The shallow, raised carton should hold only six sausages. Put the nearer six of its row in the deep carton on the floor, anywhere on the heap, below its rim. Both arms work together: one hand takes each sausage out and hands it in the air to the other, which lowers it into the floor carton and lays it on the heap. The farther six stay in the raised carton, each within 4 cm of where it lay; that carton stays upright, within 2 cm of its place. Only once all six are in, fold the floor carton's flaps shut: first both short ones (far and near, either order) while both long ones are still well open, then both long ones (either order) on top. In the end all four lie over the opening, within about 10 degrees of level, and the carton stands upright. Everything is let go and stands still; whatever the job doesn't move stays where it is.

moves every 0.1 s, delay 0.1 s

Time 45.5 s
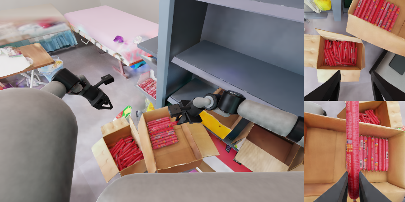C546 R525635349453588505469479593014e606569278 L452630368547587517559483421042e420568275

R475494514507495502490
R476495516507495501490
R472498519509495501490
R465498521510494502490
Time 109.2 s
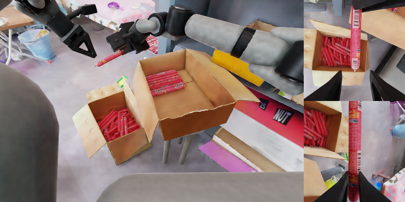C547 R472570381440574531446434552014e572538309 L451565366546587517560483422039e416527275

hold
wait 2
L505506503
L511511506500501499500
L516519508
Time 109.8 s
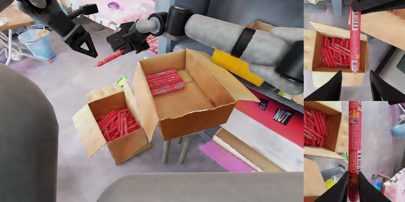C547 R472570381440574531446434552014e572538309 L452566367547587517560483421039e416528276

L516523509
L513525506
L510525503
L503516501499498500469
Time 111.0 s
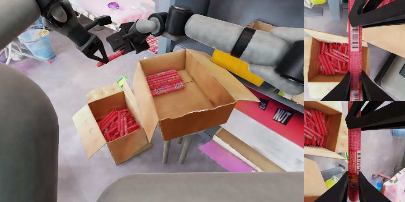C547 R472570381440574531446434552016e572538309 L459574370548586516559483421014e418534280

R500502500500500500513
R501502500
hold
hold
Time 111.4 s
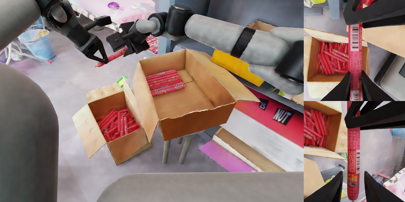C547 R471570381440573531446434552030e573538309 L459575370547586516559483421014e418534280

hold
R508493496500500500510
R515483492500500500510
R526481489497503499506 L499507498501497499490
R534485490494506498500 L498514496501495499490
R533491490493506498500 L498518493500495498504
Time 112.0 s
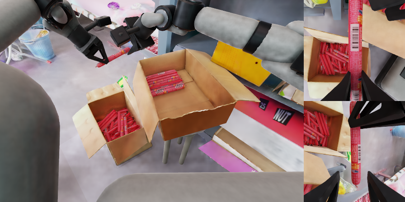C547 R477565377440574530447435554039e579535307 L459576370547586519561483422014e418536280

R535498491490507498500 L494524492500491498500
R536502489488508498500 L493529490501487497500
R530503492490508498500 L495530488499489497500
R530504491490508497500 L495536486498490497500
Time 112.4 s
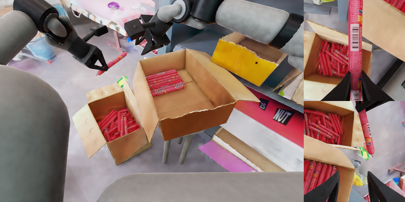C547 R490564373445580525451445568039e587532302 L457583368547584527571483431014e415545276

R533503488488508497500 L495535488500488496490
R529502490490507498500 L496530489500489497490
R532502492490508498500 L501536487499489496504
R533504488487508498500 L503535490500488496500e508542484
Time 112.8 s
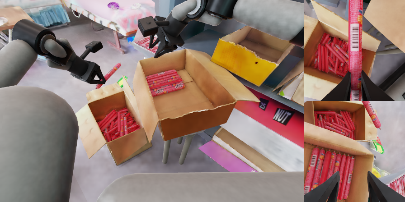C547 R502565370449584518457457580039e593529298 L453594364544582536581481444013e414559270

R529502491489507498500 L501531492500489496500e506531486
R530504492490508497500 L503533492499489497500
R531507487488508496500 L501532497501486499500
R526506490490507497500 L506527497500489498490
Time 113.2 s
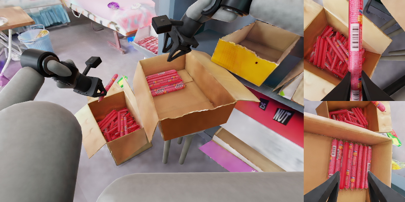C547 R513567366453588509465472589039e598526294 L452607361538582544589480460014e419574265

R522517492489506495500e504503497 L509532495497490498490
R519528490487505493500 L506530500498487500504e524531498
R516527493489505494500 L506525502499489500500e522525499
R509531496491504494500 L509528500497490500500
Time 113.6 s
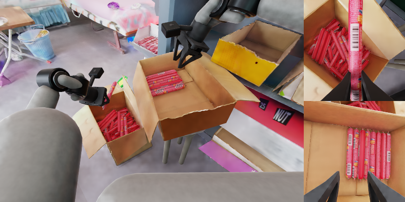C547 R522573362460592499471488595039e599526293 L453618360529583547595480476013e428587264

R504534499492502493500 L508527504497489502500
R501540498491501492500 L510529504496489502500
R500535498492501493500 L511534503495488502500
R500530499494501494500 L512536504495487503490
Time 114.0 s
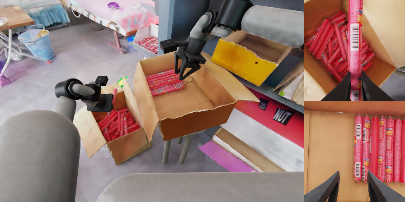C547 R524586362470595490473502596039e596529296 L454629362518587547598484492014e441597265

R499521499496501496500 L513530504496490501504
R500512499497501498500 L511530503496493500500
R501505500 L506533505495492502500
R501502501 L506536505495492503500e528505509
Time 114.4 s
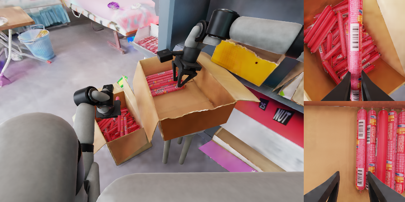C547 R524592361474595486474507596039e593531298 L457642362508591541599488507014e456603268

L510534506495495501490
R501502500e498494500 L508534506495496499490
R501502500e498493499 L504536505494497500504
L503529509496498501500
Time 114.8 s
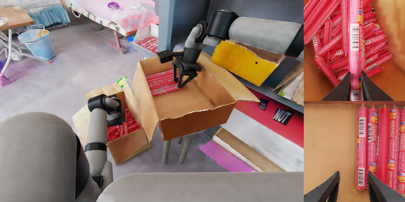C547 R525594361475595484475509596039e592531299 L458659361503595531598492516013e463604271

R498498501 L504523510497499500500e513495516
L503519509498500500500e515496514
L505515508499500499500
L503509508500499499490
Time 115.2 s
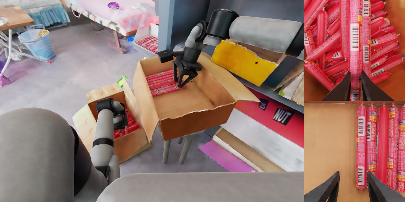C547 R524593361474595485475508596039e592530298 L459670362501597525598494517014e466602276

R500502499 L500507508
R501503499 L501506509501500500504
R501502500 L501506507500500500500e509497509
L501504507e511497509
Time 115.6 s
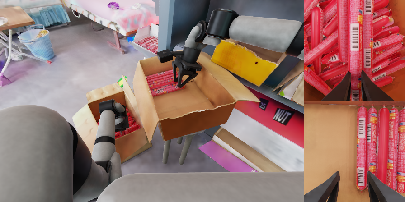C547 R524593361474595485475508596039e592529298 L459674362501597522598495518013e467600279

L504503508500499499500
Re499495499 L504505507
Re498495499 L501505506500500499490
L500504504
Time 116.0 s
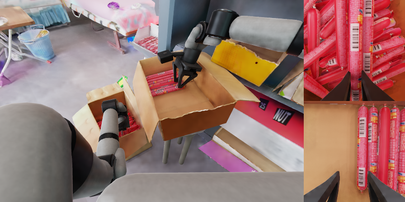C547 R524593361474595484475509596039e592529298 L459676364501598521598495519014e470599282

L500502502501500500504
L499501502
L499500503
L500500503
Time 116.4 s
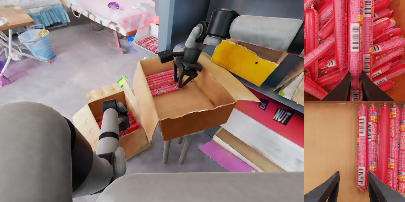C547 R525593361474595485475509596039e592528298 L460677364501598521598495518014e469598282

L500500503
L500500502501500500490
R500502500
L500501501500500499504
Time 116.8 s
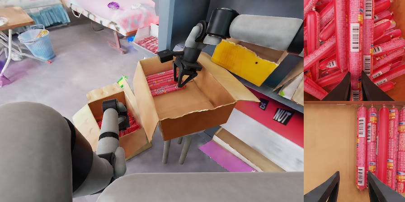C547 R524593361474595485475508596039e591528298 L459677364501598521598495518013e469598282

hold
hold
hold
hold
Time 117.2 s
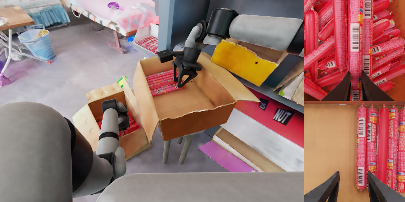C547 R524593361474595485475509596039e591528298 L460677364502598521598494518014e469598282

R501504500 L500501500500500500490
R501507500
R502508499 L500501501500500500504
R502509499500501500500
R502510499
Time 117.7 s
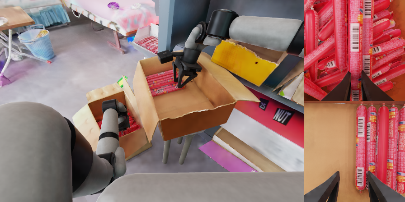C547 R524594362474595485475508596039e591528298 L460677364502598521598494518013e469598282

R502509499
R502508499
R502509499
R502509499 L500501500500500500490
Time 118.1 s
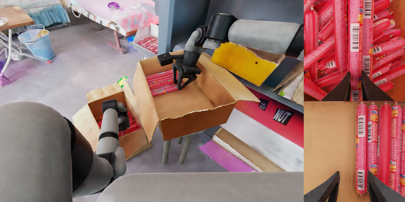C547 R524596361474595485475508597039e592529298 L460677364502598521598494518014e469598283

R502509499
R502508500 L500501500500500500504
R503508500
R503509500
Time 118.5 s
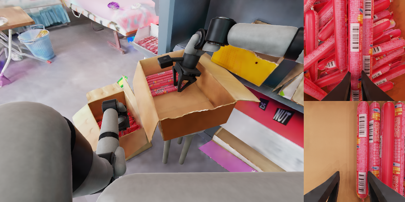C547 R524598361473595485475508597039e592530298 L460677364502598521598494518013e469598283

R503509500
R504509499
R500500500500500500500 L500501500500500500490
hold
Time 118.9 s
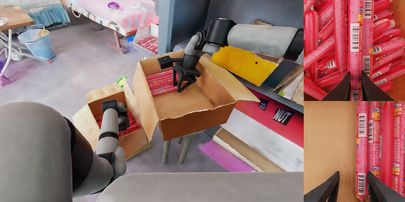C547 R524599361473595486475507597039e592530298 L460677364502598521598494518014e469598283

L500501500500500500504
hold
R501503497
R502504495
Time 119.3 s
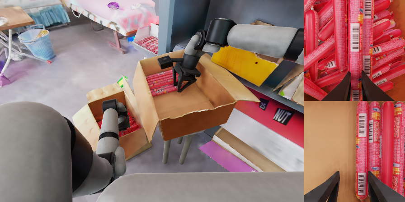C547 R524599361473595486475507597039e592530298 L460677364502598521598494518013e469598283

R503504491
R504504488
R504503488
R504502489
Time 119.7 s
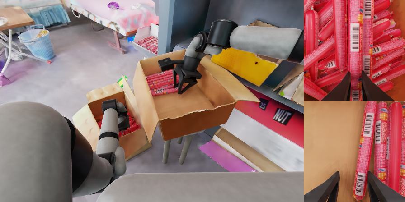C547 R525599358473595486474507596039e593530297 L460677364502598521598494518014e469598283

R502497494
R501493497 L500501500500500500490
R500492503
R499494506 L500501500500500500504
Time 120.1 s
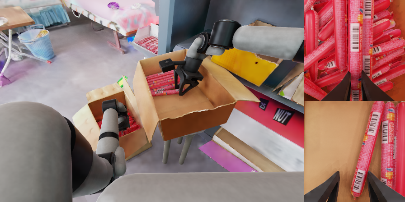C547 R525598356473595486475507596039e595529296 L460677364502598521598494518013e469598283

R498500508
R498503509
R499504506
R500505502
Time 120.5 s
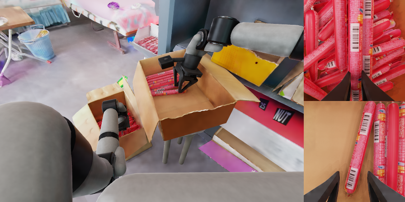C547 R525597359473595486476507597039e593529297 L460677364502598521598494518014e469598283

R501508499 L500501500500500500490
R501509499
R501509500 L500501500500500500504
R502509500
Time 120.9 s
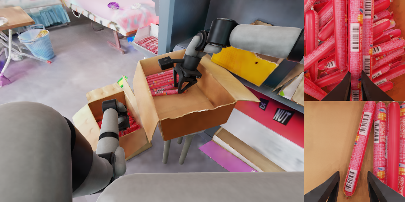C547 R525599359473595486475508597039e593530297 L460677364502598521598494518013e469598283

R501507500
R501505500
R501503501
R501503501 L500501500500500500490
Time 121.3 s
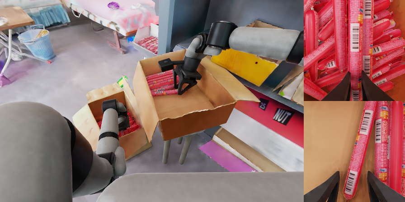C547 R525600359473595485475508597039e593531298 L460677364502598521598494518014e469598283

R501503501 L500501500500500500504
R501503501
R500503500
R500502500
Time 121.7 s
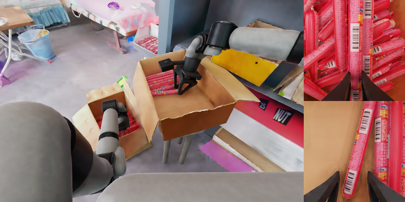C547 R525600359473595486475508597039e593531298 L459677364502598521598494518014e469598283

L500501500500500500490
hold
L500501500500500500504
R500501500500500500469 L500501500500500500514
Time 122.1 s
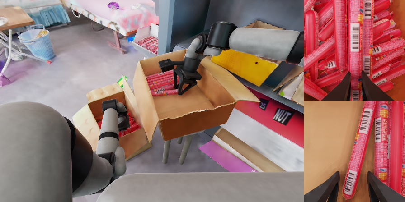C547 R525600359473595486475508597039e593531298 L459677364502598521598494518013e469598283

R500501500500500500469 L500501500500500500514
R500501500500500500482 L500502500500500500510
R500501500500500500494
R500501500500500500494
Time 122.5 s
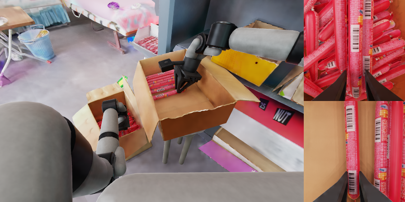C547 R525600359473595486475507597015e593531298 L459677364502598521598494518025e469598282

R500501500500500500494
R502490500 L500490499502500500500
R504478500 L500478499504500500500
R503460501504500505490 L500464498507501499500
R502446503508500509490 L500461491507502500500
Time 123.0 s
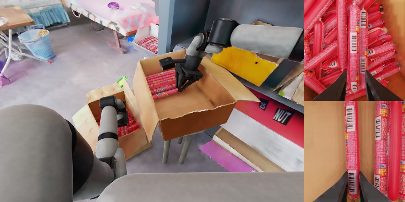C547 R526596359472595486475507597014e594529296 L459668367502596528598492518025e470600279

R499442503512498512490 L497457489508503500500
R497443504513498513490 L498455490508504499500
R488461505512497509490 L497460492507506498500
R480477509511495506490 L498467493506507497500
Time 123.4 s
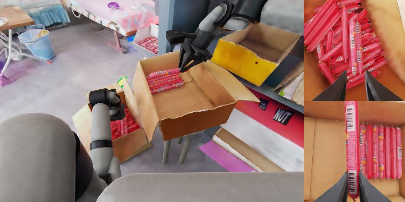C547 R525574361458591499474488596014e600523290 L458648365504592540599490513025e467604271

R473486507511493505504 L496471492505508497500
R467493509511492504500 L493473491504509497500
R464497512512492502500 L487474492504510499500
R462500511511492502500 L488474493504511499500
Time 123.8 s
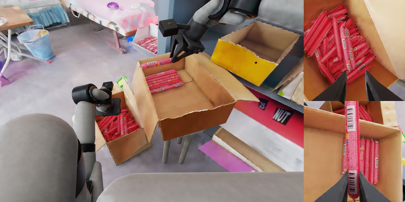C547 R515569365452587509466472590014e599523292 L458635362515588546599483500025e455603267

R465501512511493502500 L491471496504512498500
R465503513511493502500e483518516 L492472496503512497500
R464503512510492502500e482519516 L492473496503511498500
R463502512510492502500 L493470498504512499500
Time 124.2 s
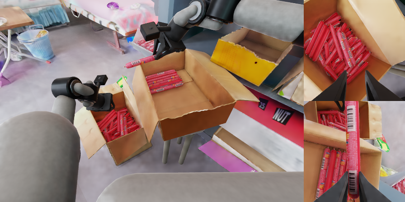C547 R501570370449584518458458580014e592528299 L455624360526584547596479483025e440597265

R464501514511493502500 L495469498503513499500
R464500512511492502500 L493468500503512499500
R463502511511492502500 L493465502502512500505e459455502
R463503512511492502500 L495464503502513500505e459446504
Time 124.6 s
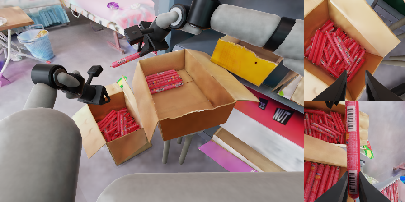C547 R487569376445580525451445568014e584533304 L454612359537582545591477466026e427585264

R466502511510493502500 L491466504502512502500
R472501508508494502500 L494468503500512503500
R477501506506495501500 L498468502499513503500
R481501506505496501500 L496465506500512503500
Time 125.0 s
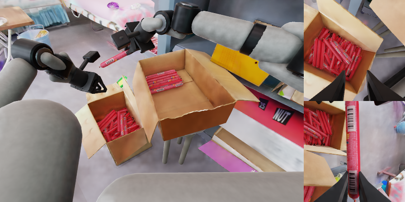C547 R475570380441575530447436556014e575536308 L453598360544581538584478450029e415565266

R488500503503498501500 L493464508500511504507e490441508
R495500500 L495464507500512504507e495444508
L494461508501511505505
L494461510501510504505
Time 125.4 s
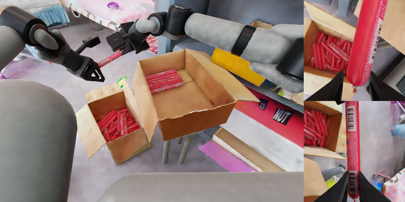C547 R471570381440574531446434552014e572537309 L452585362547584528575479437035e411545270

L499468507500510503500
L499475506500508502500
L502479506501507502500
L502487504501505501500
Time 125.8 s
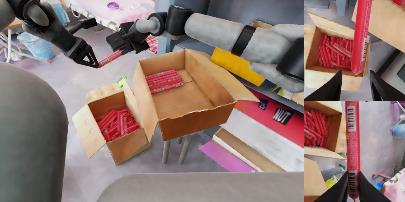C547 R471570381440574531446434552014e572537309 L450573364546586522567482428039e413533272

L503490503500504500500
L501492502499504501500
L501493502500504501500
L502492503501504500500
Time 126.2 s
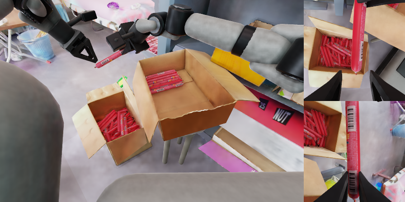C547 R471570381440574531446434552014e572537309 L451569365546586519564482425039e414530274

L501494502
L501496502499503501500
L502496501499503501500
L502497502
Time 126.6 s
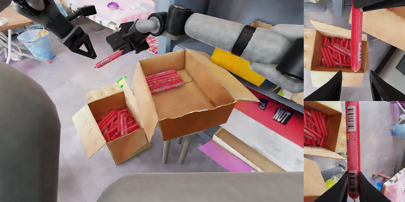C547 R471570381440574531446434552014e572537309 L450566366546587518561483423039e415528274

L502500501
L501503500
L501504500
L501504500
L501504500
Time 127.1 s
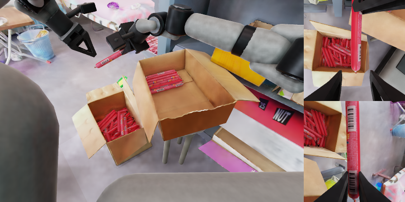C547 R471570381440574531446434552014e572537309 L451565366546587518561483422039e416527275

L501502500
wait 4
L505506503
L511511505501501500500
L516519507
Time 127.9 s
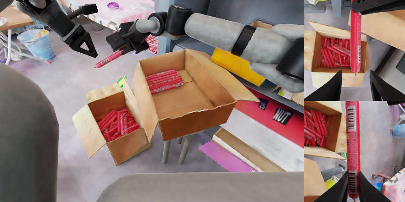C547 R471570381440574531446434552014e572537309 L452566367547587517560483422039e416528276

L516524507
L514526504
L510524502
L504515501499499501469
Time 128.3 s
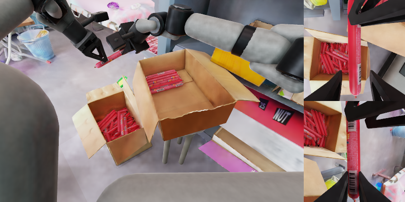C547 R471570381440574531446434552014e572537309 L458572370548586518559484421039e417533279

L502508500499499501469
L499504499499499500482
L499503499499499500493
R500501500500500500490 L500503499500499500494
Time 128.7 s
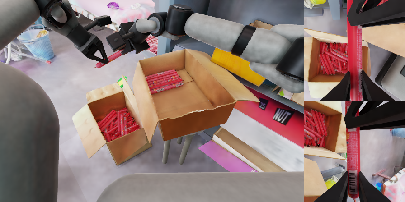C547 R471570381440574531446434552014e572537309 L459574370547587517559484421014e418534280

L499503499500499500494
R500501500500500500518 L499503499
R500501500500500500518 L499504499
R500501500500500500515 L499503499
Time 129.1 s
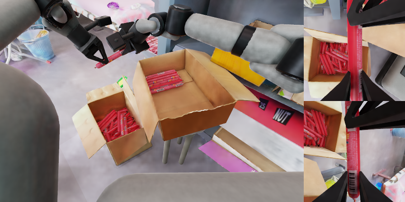C547 R471570381440574531446434552022e572537309 L459575370547587517559484421014e418534280

hold
hold
hold
hold
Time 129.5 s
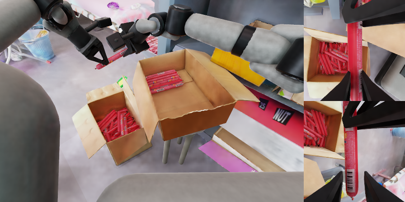C547 R471570381440574531446434552030e572537309 L459575370547587517559483421014e418535280

R507491496500500500510
R515482492500500500510
R527481490497503499506 L498507499500497500490
R535486491493506498500 L497513496500494499490
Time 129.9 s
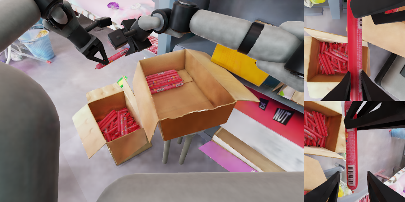C547 R474566379439573530446434552038e576535307 L459575370547586518560484421014e417535280

R534493491492506498500 L497518494500494498504
R535499492490508497500 L494528491500491498500
R536504491487509497500 L492535489500487497500
R528504493490507498500 L494533488498490497500
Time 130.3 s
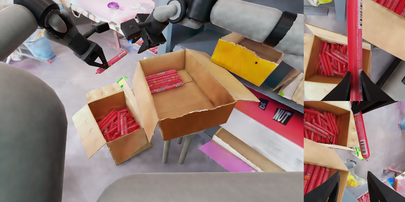C547 R487563375444578526450442565039e585531303 L458580368547584526568485428014e415542277

R529504494490508498500 L495538487498489497500
R532504490487509497500 L495537488500487497490
R528502493490507497500 L496532489499489497490
R530502493490508497500 L502540487497490496504
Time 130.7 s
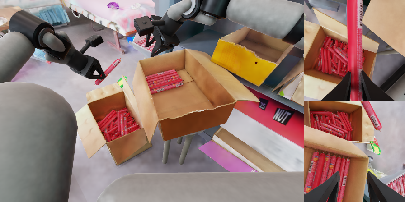C547 R499565373449583520457455578039e590528300 L454591365544583535579483441013e414556271

R532505489487509498500 L501537490500487496500e508543484
R528504492489507498500 L501531492500489496500e506532486
R529506494489507497500 L503535492498489497500
R531508491487508496500 L503534498500486499500
